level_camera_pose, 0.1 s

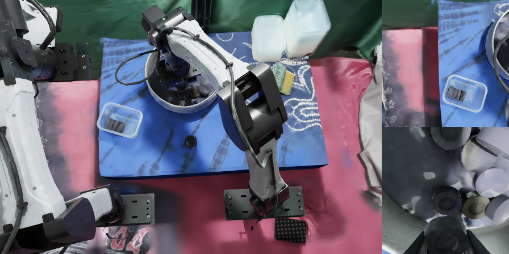R -37 775 364, 2 100 -4, 96 -1 28, 30. L -266 563 311, -1 89 46, 100 -1 3, 98. Camera 869, -1 95 30, 100 1 0
R491694341502600496596499528030 L434641328499589546600499503098

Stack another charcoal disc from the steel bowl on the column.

R493689322501600498581500559025
